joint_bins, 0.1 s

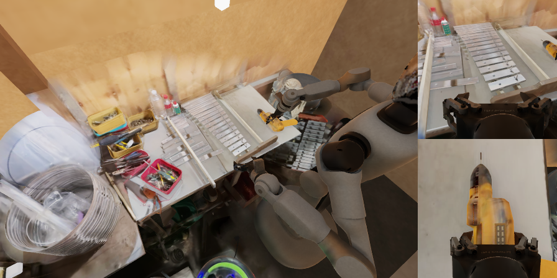R joints 2 63 -67 89 141 -19 68, 502 -74 19, 23 -1 -97, -3 -100 0, 77. L joints 129 -72 -74 -135 -27 32 31, 295 344 156, 77 -21 -60, -25 -97 2, 102. Camera -75 755 1079, 51 -28 -81, -49 -87 -1

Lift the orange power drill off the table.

131 126 130 132 132 128 132 93 128 128 128 128 128 128 128 255
